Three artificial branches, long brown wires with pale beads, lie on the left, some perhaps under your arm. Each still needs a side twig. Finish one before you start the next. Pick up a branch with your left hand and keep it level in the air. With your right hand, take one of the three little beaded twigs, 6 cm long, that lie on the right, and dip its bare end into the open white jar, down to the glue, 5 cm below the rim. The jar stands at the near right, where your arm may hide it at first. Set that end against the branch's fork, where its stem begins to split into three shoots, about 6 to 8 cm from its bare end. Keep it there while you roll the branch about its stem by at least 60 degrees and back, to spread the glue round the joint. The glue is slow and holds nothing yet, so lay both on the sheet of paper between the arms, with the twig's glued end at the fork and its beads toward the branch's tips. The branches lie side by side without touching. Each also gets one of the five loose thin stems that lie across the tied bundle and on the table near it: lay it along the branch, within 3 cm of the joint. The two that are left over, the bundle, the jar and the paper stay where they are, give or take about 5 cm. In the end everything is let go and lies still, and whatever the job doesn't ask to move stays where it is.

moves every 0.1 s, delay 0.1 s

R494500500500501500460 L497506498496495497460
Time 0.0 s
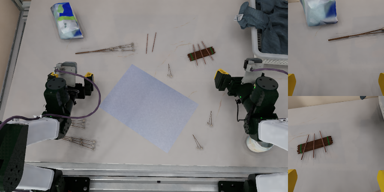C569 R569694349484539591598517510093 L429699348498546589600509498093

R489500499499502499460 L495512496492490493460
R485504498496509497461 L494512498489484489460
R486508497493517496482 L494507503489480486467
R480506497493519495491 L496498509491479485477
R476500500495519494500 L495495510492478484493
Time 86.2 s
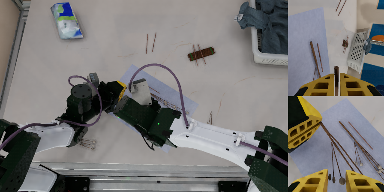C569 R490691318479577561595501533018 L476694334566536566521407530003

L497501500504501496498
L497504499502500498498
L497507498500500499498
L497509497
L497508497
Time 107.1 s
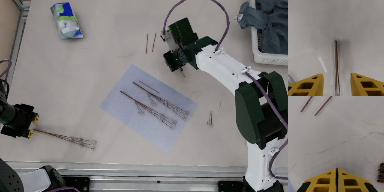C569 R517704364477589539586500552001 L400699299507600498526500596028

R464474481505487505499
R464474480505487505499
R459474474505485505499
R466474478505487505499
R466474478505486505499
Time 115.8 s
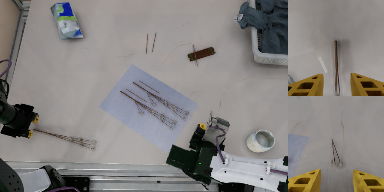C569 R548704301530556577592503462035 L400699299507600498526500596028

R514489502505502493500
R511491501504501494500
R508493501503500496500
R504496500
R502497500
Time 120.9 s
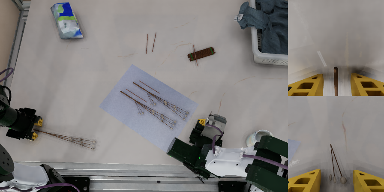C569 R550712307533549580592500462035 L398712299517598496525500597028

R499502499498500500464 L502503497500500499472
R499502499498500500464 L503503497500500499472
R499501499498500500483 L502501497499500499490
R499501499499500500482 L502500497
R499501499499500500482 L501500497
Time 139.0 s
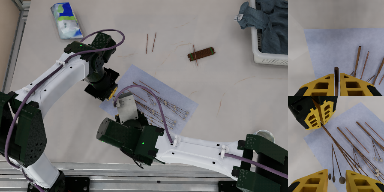C569 R479690310476570567594500533018 L464696327517598496556494583003

L506489511522502486498
L506489511523502485498
L505489510523502485498
L504489511523502485498
L505487512524502485498
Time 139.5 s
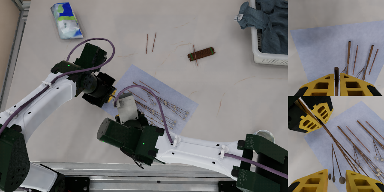C569 R479690309476570567594501533018 L465695326532593517553467578003

L505486513525502485498
L505485513525502485498
L505484513526502485498
L505482513527502485498
L505480513527502484498
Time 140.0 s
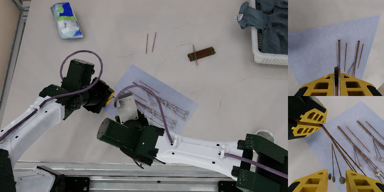C569 R479690310476570567594501533018 L465696326544583534547446570003

L506478514528502484498
L506476514529502484498
L506474513530502484498
L505471513531502483498
L504468513531501483498
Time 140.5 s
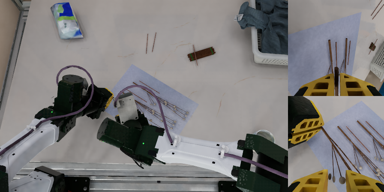C569 R479690310476570567594501533018 L465696325557563552537423553003

L504466512531501483498
L503468510529501484498
L502471507527501485498
L501480505521501488498
L501486502516501491498
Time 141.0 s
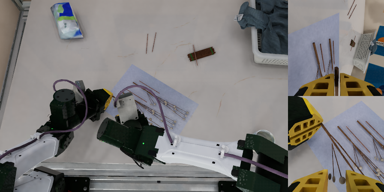C569 R479690310476570567594501533018 L464695326564543564525410536003

L500485503514501493498
L500486502511501495498
L499489501508500496498
L499493499505500497498
L499498498503500497498
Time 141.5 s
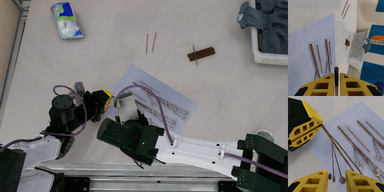C569 R479690310476570567594501533018 L464695326566536566521407530003

L499501497502500498498
L499499498502500498498
L499495499504500498498
L499493500504501498498
L499493500504501498498
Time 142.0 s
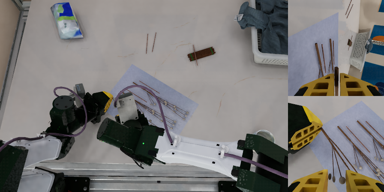C569 R479690310476570567594501533018 L464697325566538565521408532003

L499493499504501498498
L499493499504500498498
L500493499504500498498
L500493501504500498498
L500493502503500498498
L500496501
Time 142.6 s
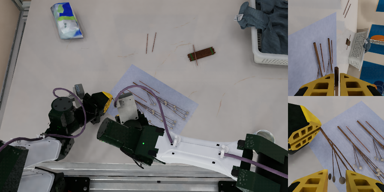C569 R479690310476570567594501533018 L464696325566535566520407529003

hold
hold
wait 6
L500501500499500501498
L500501500498500502498
L498511495490500505498
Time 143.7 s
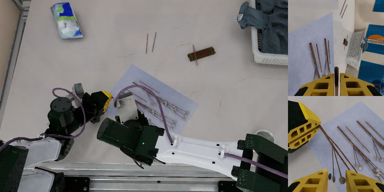C569 R479690310476570567594501533018 L464695325567534567519406529003

L496521490483500509498
R500499500 L495518491480500512498
L495514493479500514498
L494507495480499515498
L494505493480500516498
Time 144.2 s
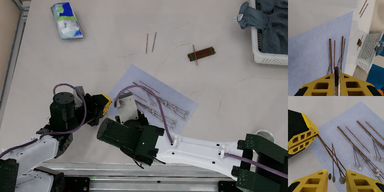C569 R479690310476570567594501533018 L463699323563551558526415546003

L495503493481500516498
L495501493481500516498
L495500493481501516498
L494500493481501516498
L493502492480501516498
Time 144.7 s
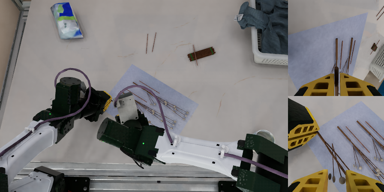C569 R479690310476570567594501533018 L463697324554571545538432562003

L493505489479501517498
L493505488478501517498
L493504488479501517498
L492503488478501517498
L492502487478501517498
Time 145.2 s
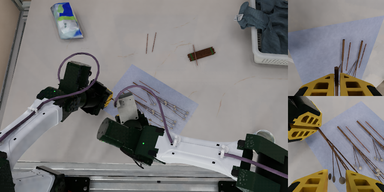C569 R479690310476570567594501533018 L463696324542586528547453575003

L491501486478501517498
L491501485478501517498
L491500484477501517498
L491500484477501516498
L491499485478501516498
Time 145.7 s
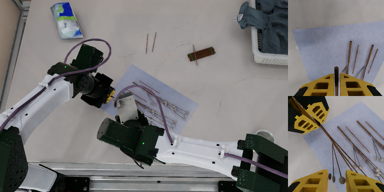C569 R479690310476570567594501533018 L464695326531594512553473581003

L491499485479501515498
L493498487482501513498
L493498488485501512498
L494498488488500510498
L494498490491500508498
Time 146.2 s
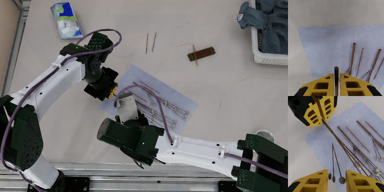C569 R479690310476570567594500533018 L465695328521598496556491583003

L494499490493500507498
L494499490494500506498
R499499499 L495502493495500506498
R499499498501500500490 L496505496497500505498
R493496499507500505490 L497512497497500505498
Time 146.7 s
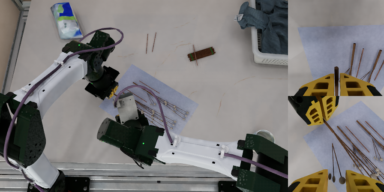C569 R480690310476571567594500533018 L465695328520598495556492583003

R487493500512501509490 L497518499498500504498
R486503498513500511490 L496525497498500505498
R484513492512498510490 L495531493496500505498
R487526490509497507490 L494531491496500505498
R489532492506497504490 L494527491496500505498
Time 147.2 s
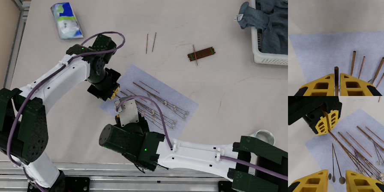C569 R478692310473561574595503532018 L466702329521598496556491583003

R491528494504498502490 L494519491496500505498
R493526494502498501490 L495515492496500505498
R494522493501497501490 L494513491495500505498
R496524492501497500490 L493514489494500506498
R497522492500497499490 L493512487494500506498
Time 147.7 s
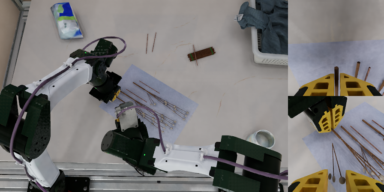C569 R477700310472559576595503532018 L466707329521598497556491583003

R498521493500497499490 L493511487494500506498
R498518493500497499490 L492510486494500506498
R499519493500497498490 L492509487494501506498
R499518494500497498490 L492509487494501506498
R501518495500497497490 L492509487494501506498
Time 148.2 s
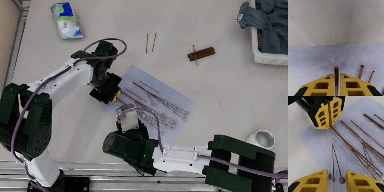C569 R477704310473559576595503532018 L466708329520598496556492583003

R503517497500497497490 L492508486494501506498
R502515497500497497490 L492508486494501506498
R503514497500497498490 L493507487494500506498
R502514497499498498490 L493507488494500506498
R502513497 L493507488494501506498
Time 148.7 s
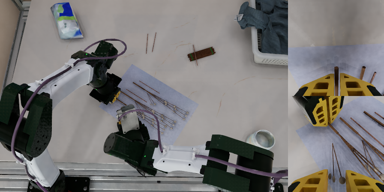C569 R478706309473559576594501533018 L466709328520598495556493583003

R501512497 L493506488495500505498
R501512497 L494503489495500504498
R501512497 L495501491496500503498
R501512497 L497500494497500502498
R501511497 L499499497
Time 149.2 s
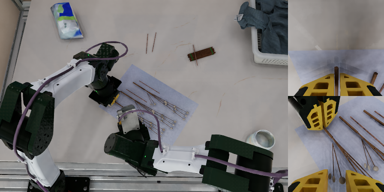C569 R479707309473560576594500533018 L464710326515598491556499583003

R500508498
R499503498
R498500498 L501499502
R498500499 L501499502
L501499502
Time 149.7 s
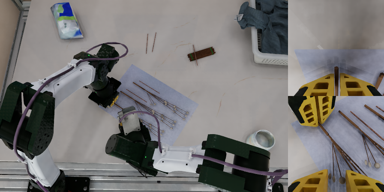C569 R479709309473560575594500534018 L463710325514598490556500583003

L501499502
L501499502
L501499502
L501499502
R500499500501500500514 L501499502
R500499500501500500506 L501499502
R500499500500500500505 L501499502
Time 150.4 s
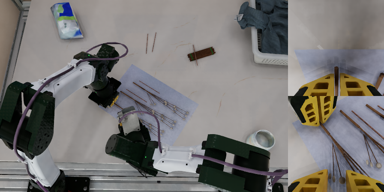C569 R479709309473561575594500534023 L463710325514598490556500583003

L501499502
L501499502
L501499502
L501499502
R501494500 L501499502
R501488500 L501499502
R508482495499500496500 L501499502501500499514
R515476491498500493500 L501499502501500499511
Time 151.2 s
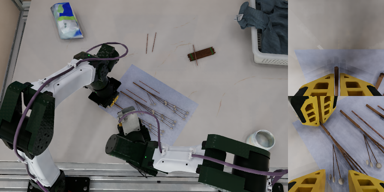C569 R479709309473561575594499535024 L463710325514598490556500583004

R514460491497499495500 L501499502501500499508
R511447492497498498500 L501499502
R506447493497498501500 L501499502
R509458507495498502500 L501495503502500499500
R515471521494498502500 L501491504503500499500
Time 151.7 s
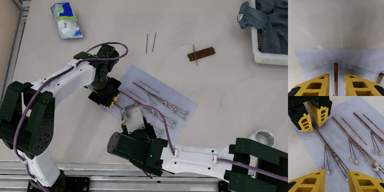C569 R484697307475564572593496536024 L463710325514598490556500583014

R517481526493498501500 L501489504504500499500
R521486531494499501500 L499484498501500500500
R522490527494499500500 L496478492498500501500
R523493528493499500500 L494473487496501502500
R527495529493499499500 L489465486496502504500
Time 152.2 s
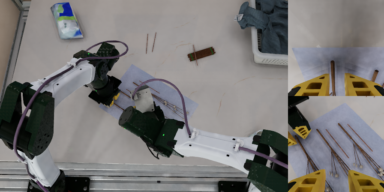C569 R493694320477570568594500533024 L464708326515598490556500583014

R528496528493499499500 L485460486497503505500
R527495527493499499500 L482456487498504506500
R526494527493499499489 L472461489501505508500
R525493528493499499488 L463466491504507510500
R523490530494499500493 L455472492505507511500
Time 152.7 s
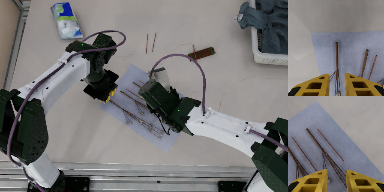C569 R506697331482576562596499529016 L461696326511599491558501581014

R521489532494499501500 L451475494506507511500
R520492532494499500500 L450479492506507512500
R521497532493499499500 L450483490506508512500
R521501531492499498500 L450486487504508513515
R523503531492500498500 L450488487504508513515
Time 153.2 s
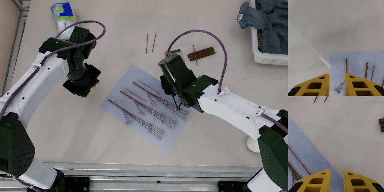C569 R518696345486580558597500524013 L447688328503600502561496579017

R523502530492500499500 L451488488504508513508
R523502530492500499500 L451490488504507513500
R523503531492500499500 L452491490505507513500
R523504531492500499500 L452492492506507512500
R521504528493501500500 L456496494507506511500
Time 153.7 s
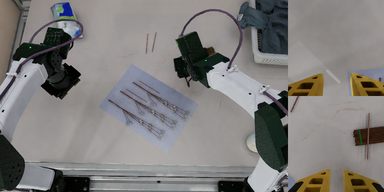C569 R530698358491585552598499519013 L430683327492599509565498576028

R518504523494501500500 L463498496507505510500
R514503519495500500500 L470500497506504509500
R510501516495499501500 L475501498505504508500
R506500511496499501500 L480500499504503507500
R505498510497500501500 L483501497503502506500
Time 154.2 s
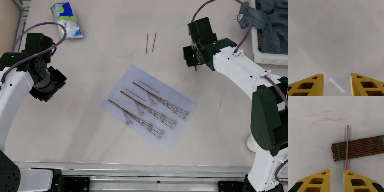C569 R538700367494588548599499515013 L419684326486598514566498575028

R503498508 L486502495502501505500
R502498510499500502500 L487503493502500504500
R503498510 L488503492501500504500
R503498510499501502500 L489502492501500504500
R503497511 L489502493501500503500
